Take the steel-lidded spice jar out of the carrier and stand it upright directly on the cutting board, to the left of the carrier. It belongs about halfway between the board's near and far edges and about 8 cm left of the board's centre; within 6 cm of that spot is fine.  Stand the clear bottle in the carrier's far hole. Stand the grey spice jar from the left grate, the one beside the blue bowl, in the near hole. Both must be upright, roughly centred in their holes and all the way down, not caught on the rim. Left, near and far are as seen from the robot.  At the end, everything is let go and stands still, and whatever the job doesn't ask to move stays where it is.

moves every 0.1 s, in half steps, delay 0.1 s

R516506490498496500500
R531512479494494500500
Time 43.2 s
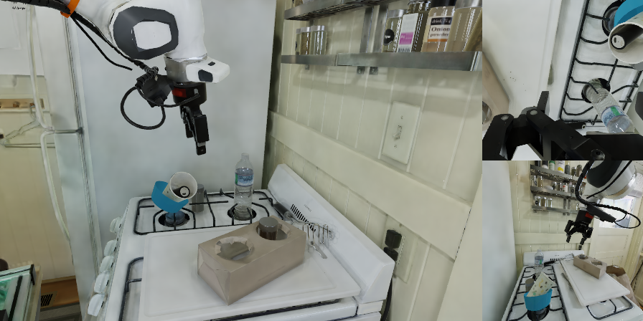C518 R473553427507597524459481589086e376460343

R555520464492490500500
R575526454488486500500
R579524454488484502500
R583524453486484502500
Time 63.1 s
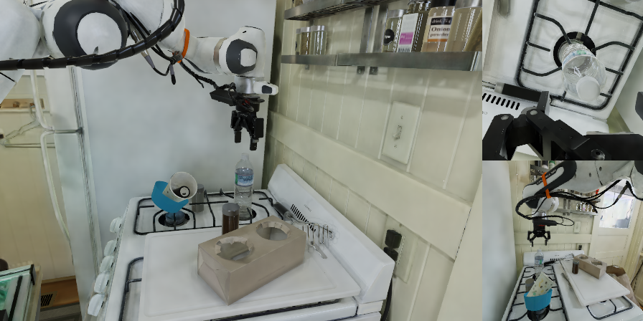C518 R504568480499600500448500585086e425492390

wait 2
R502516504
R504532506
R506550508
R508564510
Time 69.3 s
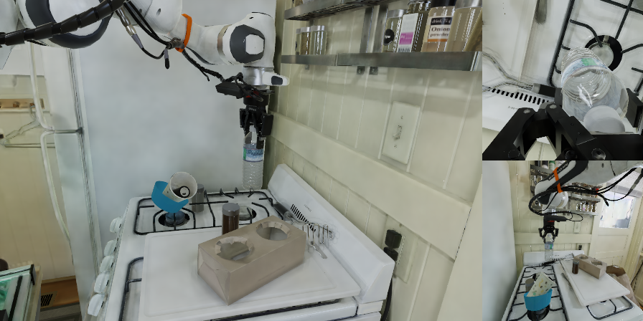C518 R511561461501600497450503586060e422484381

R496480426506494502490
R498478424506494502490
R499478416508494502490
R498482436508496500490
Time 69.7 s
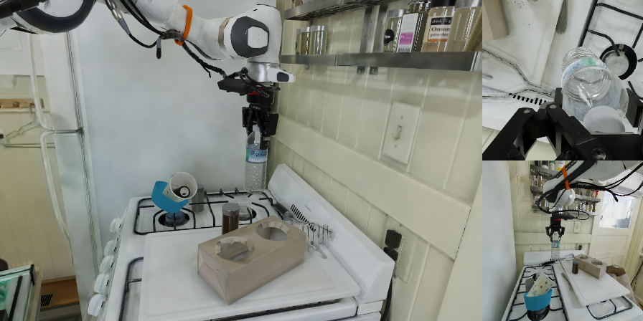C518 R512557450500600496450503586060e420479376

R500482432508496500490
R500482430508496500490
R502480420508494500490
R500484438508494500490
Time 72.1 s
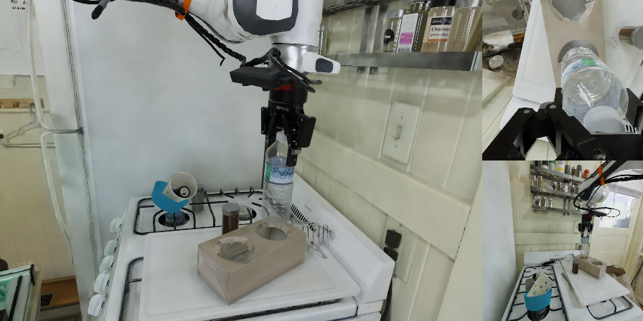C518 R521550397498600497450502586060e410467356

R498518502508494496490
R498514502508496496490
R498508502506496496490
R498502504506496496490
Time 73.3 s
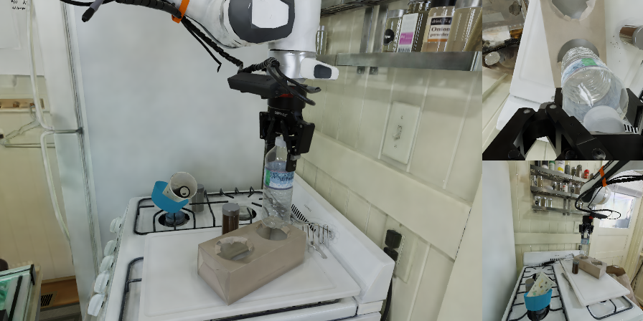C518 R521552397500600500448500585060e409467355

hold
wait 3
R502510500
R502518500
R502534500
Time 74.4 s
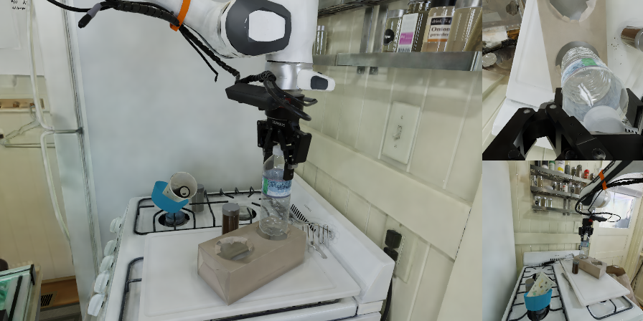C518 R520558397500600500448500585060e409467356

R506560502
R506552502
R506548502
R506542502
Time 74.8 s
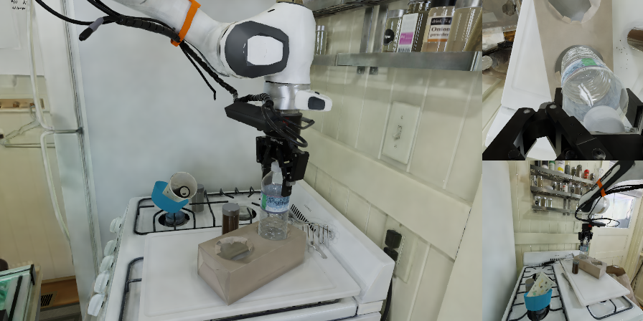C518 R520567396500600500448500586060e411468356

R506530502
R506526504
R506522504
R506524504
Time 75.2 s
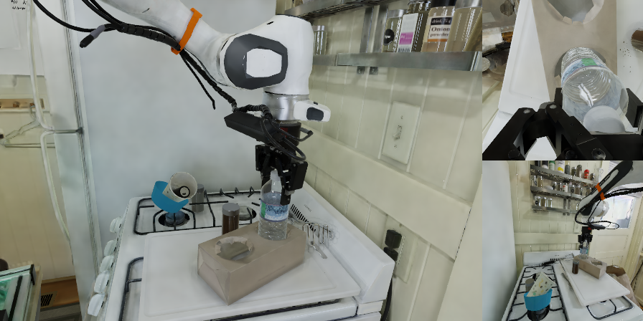C518 R520571396500600500448500586060e412468357

R506526504
R506522504
R506522504
R506520502
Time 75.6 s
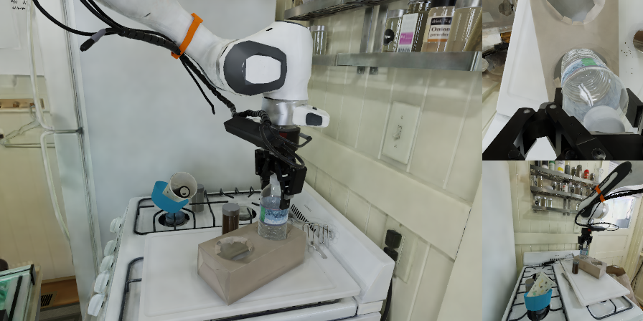C518 R520573397500600500448500586060e413468357

R506516502
R506512502
R508510504
R508508504
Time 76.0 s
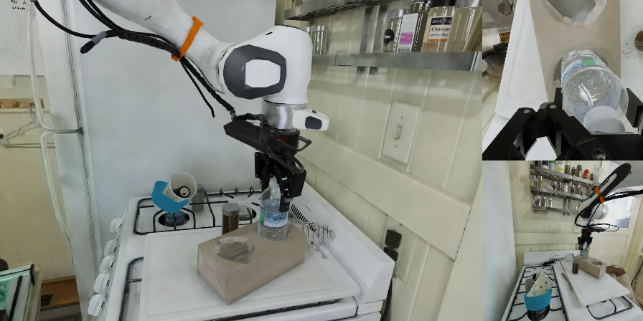C518 R520575396500600500448500586060e413469357

R506506504
R506504504
R506500502
R506500502
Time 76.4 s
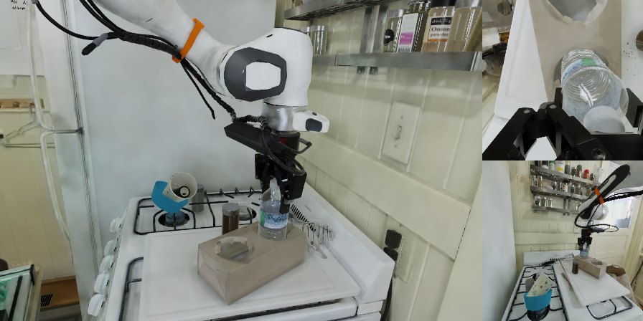C518 R520575397500600500448500585060e414469358

R504500502
hold
hold
hold
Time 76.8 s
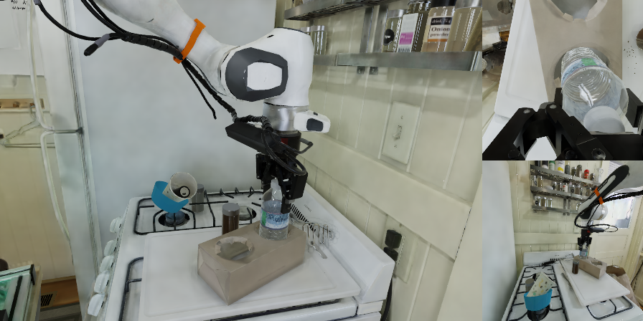C518 R521575397500600500448500585060e414469358

R500500500500500500518
R498500500500500500518
R498500500500500500518
R498498500500500500512
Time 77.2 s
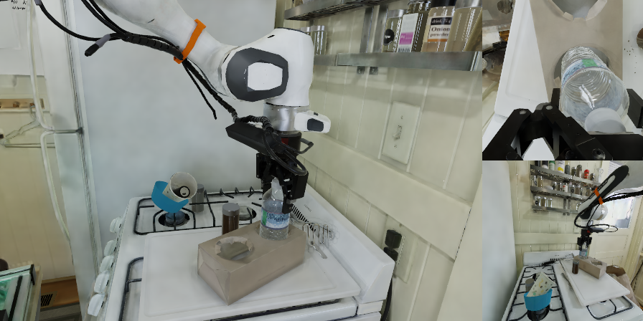C518 R521576397500600500448500585075e414469358

hold
hold
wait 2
R498478500
R498460500
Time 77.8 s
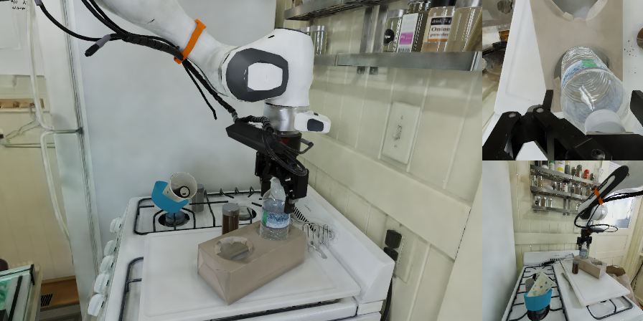C518 R521575397500600500448500585078e414469358

R496424498
R492394496
R484364502498496502500
R478348511498492502500
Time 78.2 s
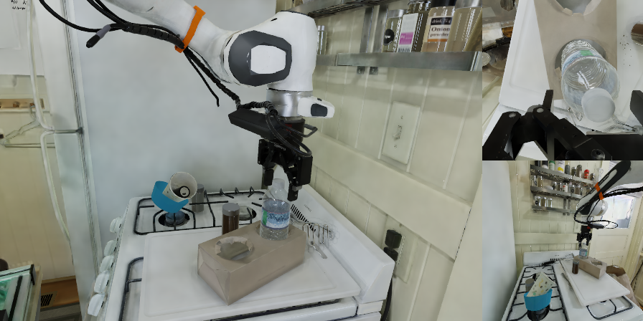C518 R522564398500600501448500585078e412468357

R465380533498490502500
R454420553498490502500
R446458566496492502500
R442498570496492502500
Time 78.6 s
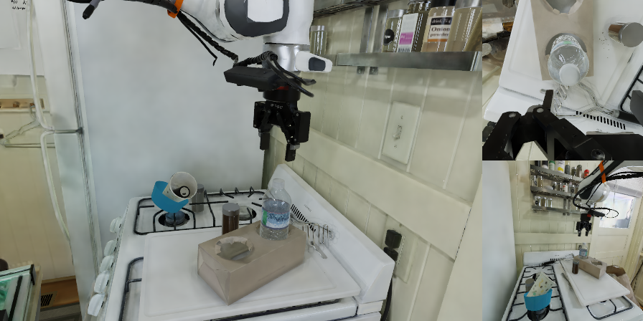C518 R517548405501600502442499582078e408466356

R444520570496496502500
R444534566496496500500
R457530543
R461536543496500498500
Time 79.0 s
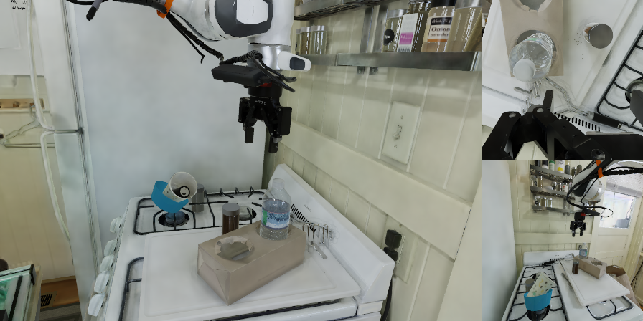C518 R509550417499600501438498579078e406466358

R461538545496500498500
R458544555498498496500
R465538545
R465540549498498496500
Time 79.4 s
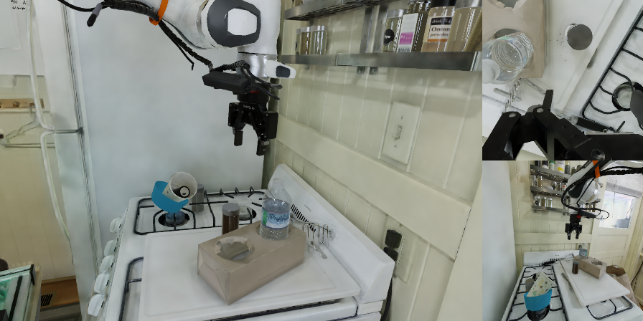C518 R503555425498600501436498577078e405466360

R464542551
R460546559496498496500
R467540545
R467540547496498496500
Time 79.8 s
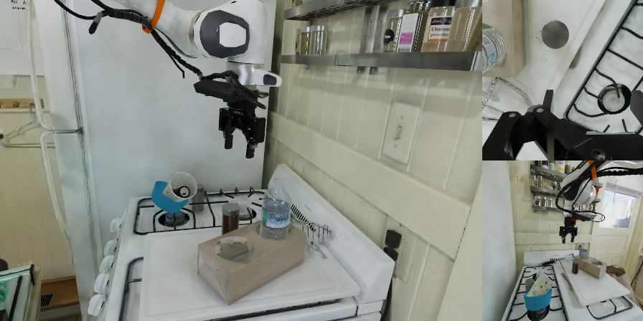C518 R497560434498600501434497575078e405467362

R467542549496498494500
R464546557496498494500
R471538545496498494500
R469540547496498494500
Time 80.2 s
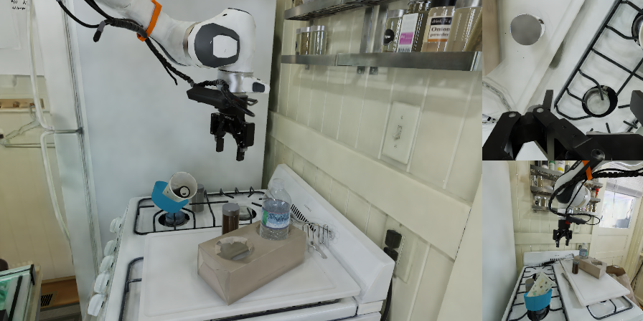C518 R492564442497600502432497573078e406467365

R469542549496498494500
R466546557496496494500
R473540543496498494500
R473540547496498494500
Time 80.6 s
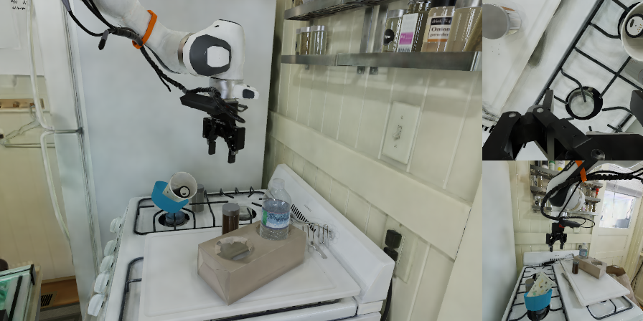C518 R485570452497600502429497570078e407469368

R472542551496498494500
R468544559496496494500
R475536549496498492500
R478536553496498492500
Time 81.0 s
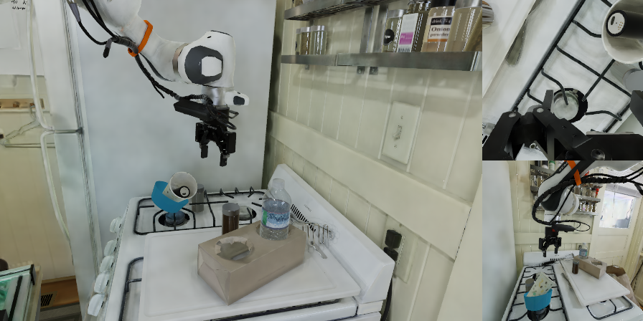C518 R479575460497600502427497568078e408471372

R478538559496498494500
R472542567496496494500
R482536555496498494500
R480538559496496494500
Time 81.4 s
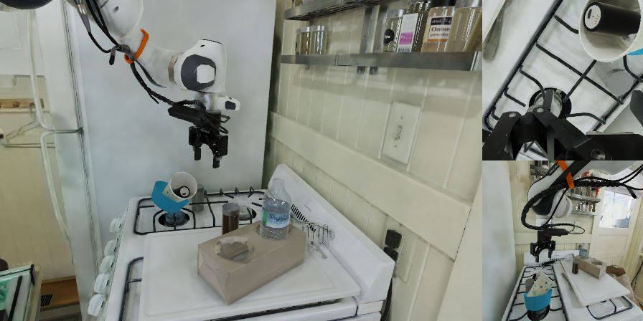C518 R474580469497600501425497566078e409473376

R480540559498496494500
R478540561498496494500
R480538557498498492500
R487538544498500492500
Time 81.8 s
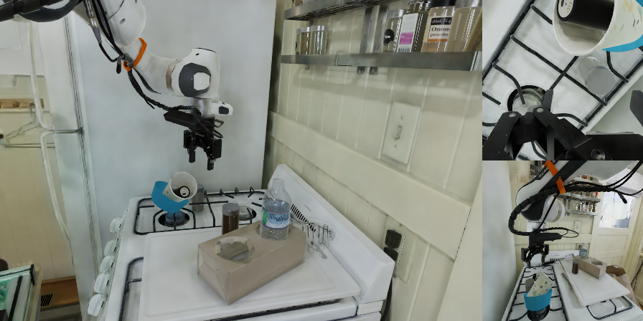C518 R469585477497600501422497563078e411476381

R495536532498500492500
R501534524498500494500
R505532518496500494500
R504528516498502494500
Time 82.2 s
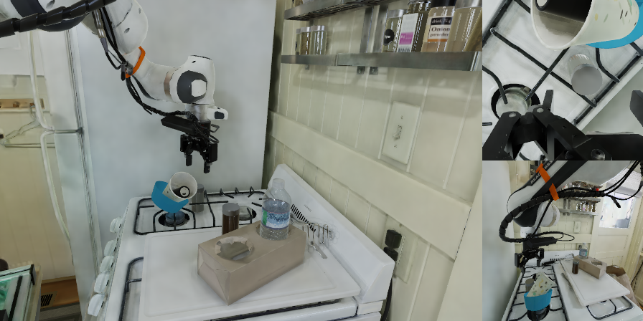C518 R466590481497600501421497562078e412479384

R504522514498502494500
R504522510498502494500
R506522508498502494500
R506522506498502492500
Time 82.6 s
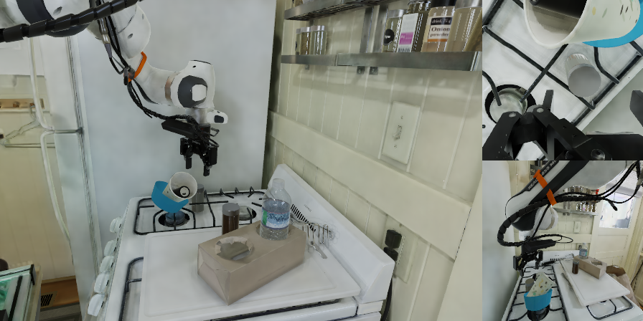C518 R466593482497600501421497562078e413480386

R506520506498502492500
R506514504498502492500
R506510502498502494500
R506506502498502494500
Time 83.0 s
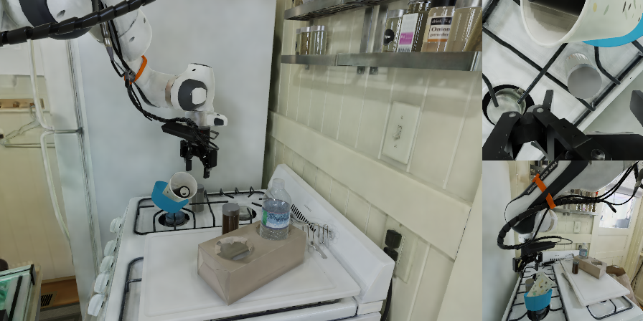C518 R466595483497600501421497561078e413481386

R506506500498504494500
R506506500498504494500
R506506502498502494500
R504504500
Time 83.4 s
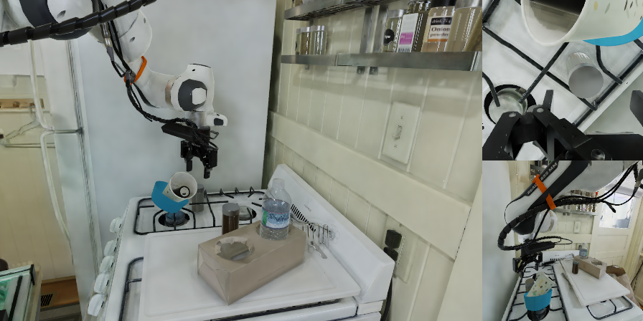C518 R467595483499600501422499562078e413481387

hold
hold
hold
hold
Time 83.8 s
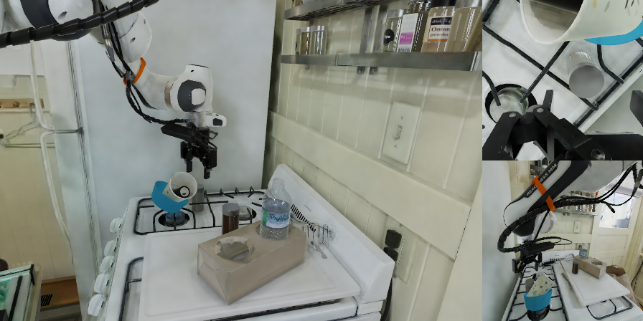C518 R467595483500600500422500562078e413481387

hold
hold
hold
hold
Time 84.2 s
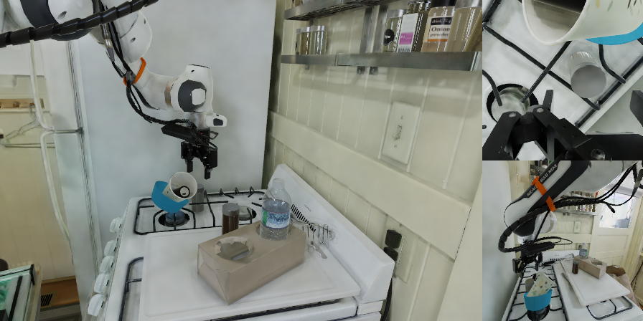C518 R467595483500600500422500562078e413482387

R498518500
R496532500
R496536500
R496540498
R496538496
R496534494
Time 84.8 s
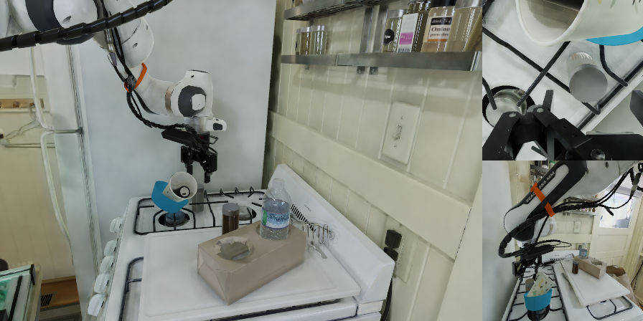C518 R467600483500600500422500562078e414483389

R496530494
R496524494
R496522494
R496522494
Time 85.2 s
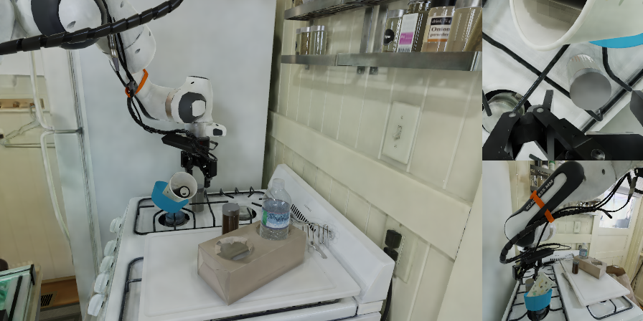C518 R467604483500600500422500562078e415484390

R496522494
R496518494
R498514494
R498508492
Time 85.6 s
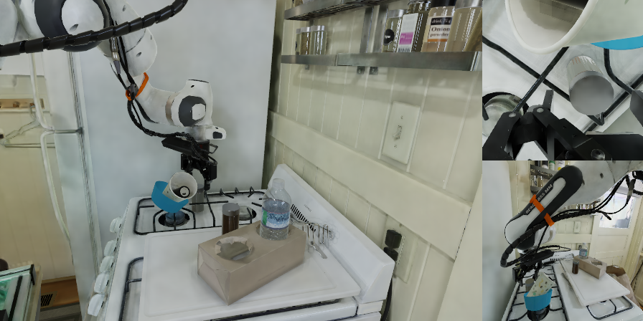C518 R467606484500600500422500562078e415485390

R498504492
R496504494
R496504494
R496502494
R496502494
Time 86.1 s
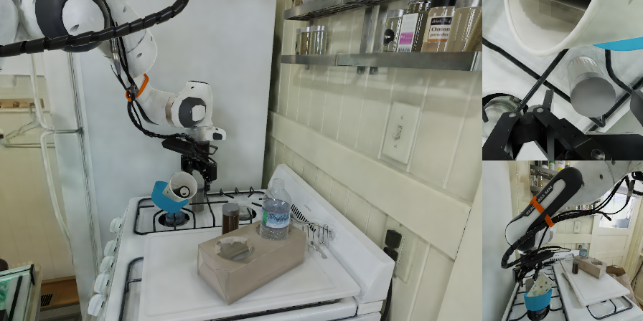C518 R467607483500600500422500562078e415485391

R498500496
R498498496
R500496498
R500494498
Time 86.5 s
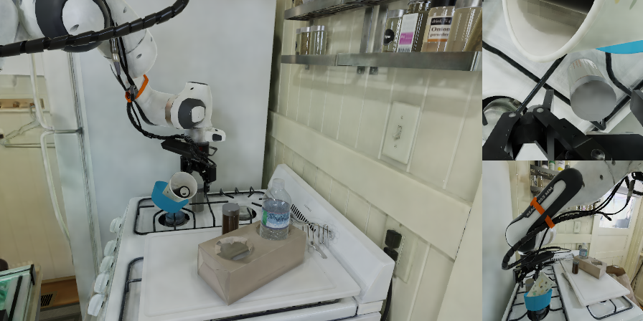C518 R466607483500600500422500562078e415485390

R500494498
R500494498
R500496498
hold
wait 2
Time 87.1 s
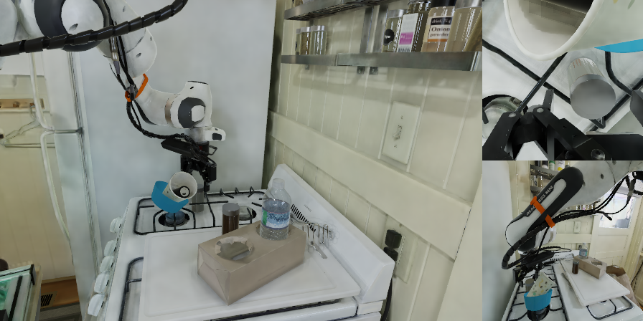C518 R466607483500600500422500562078e415485390

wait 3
R500500500500500500460
R500498500500500500460
R500498500500500500460
R500500500500500500460
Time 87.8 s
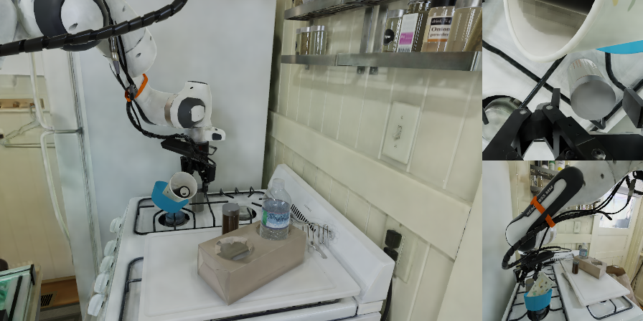C518 R466607483500600500422500562055e415485390

R500500498500500500460
R500500498500500500460
R500500500500500500460
R500500500500500500460
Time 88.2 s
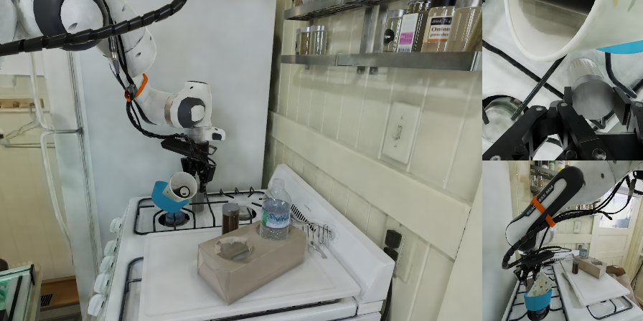C518 R466607483500600500422500562044e415485390

R500486500500500500460
R500470500
R500436500
R498406498
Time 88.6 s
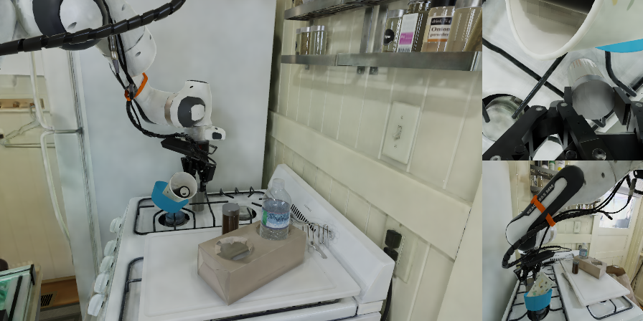C518 R467605483501600501422500562044e414483389

R496370498498502502490
R494344500498506504490
R494330502500508504490
R492328504502510506490
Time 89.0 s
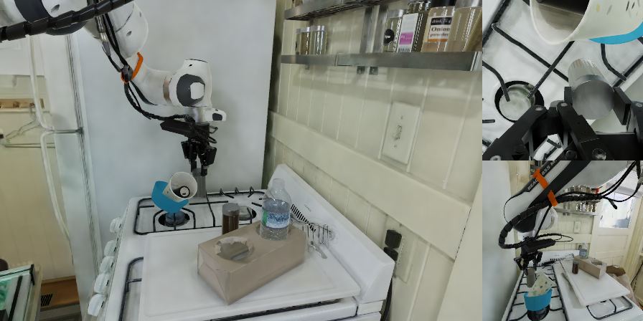C518 R468585481503600499423503564044e410478384

R497340480502512506490
R505354458502512508490
R512392438502512508490
R516422425502510508490
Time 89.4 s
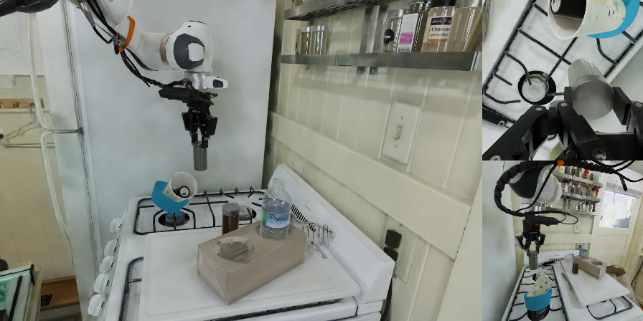C518 R470562476503600499427503569044e405472377

R516448421502508508490
R506470438502502508490
R504482436502500508490
R504486430502500506490
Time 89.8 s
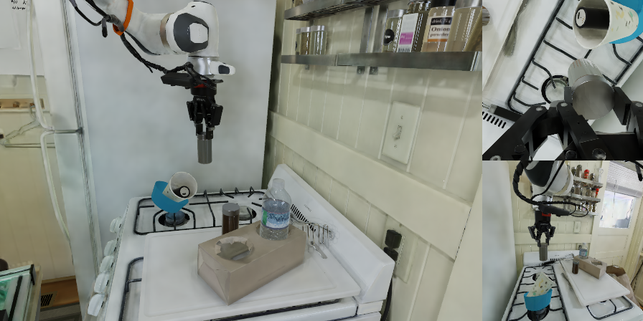C518 R474556465503600499431503572044e402468370

R508488420502502506490
R506488434504500506490
R508488432506500506490
R510492432506502506490
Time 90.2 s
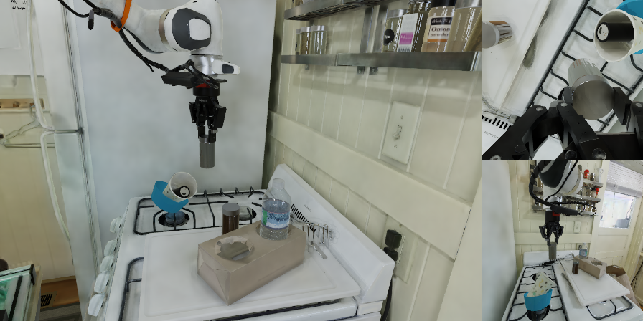C518 R477555452502600497433504574043e399465364

R514494424506502506490
R510496442508500504490
R512496442508500504490
R514496440508500502490
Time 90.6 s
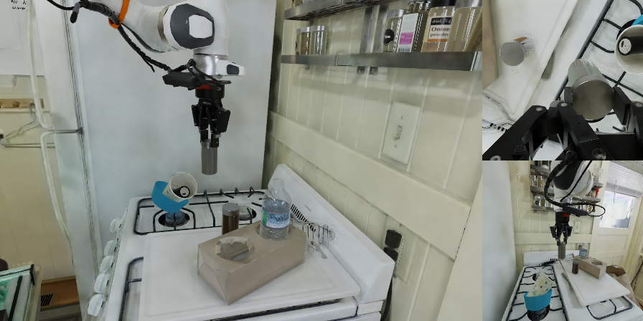C518 R480555440501600496436503577043e396463359

R518496431508502502490
R516496445510500502490
R518496443510500502490
R518496439510500502490
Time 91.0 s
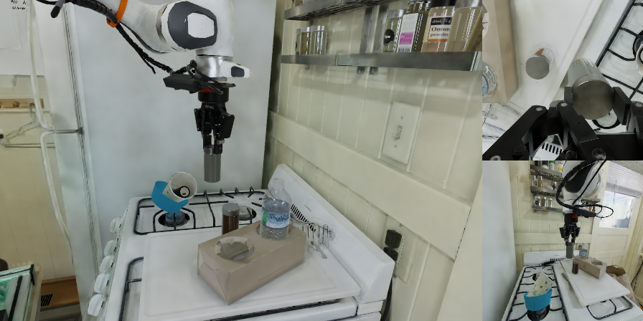C518 R483556428500600496438503579043e393462355

R522496431508502502490
R518494447508500502490
R520494445510500500490
R522494443510500500490
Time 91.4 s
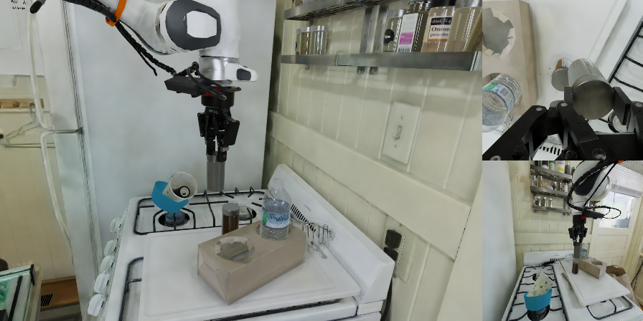C518 R487556416500600496441503580043e391461351

R526496433508502500490
R522494447508500500490
R524494445508500500490
R526494441508500498490
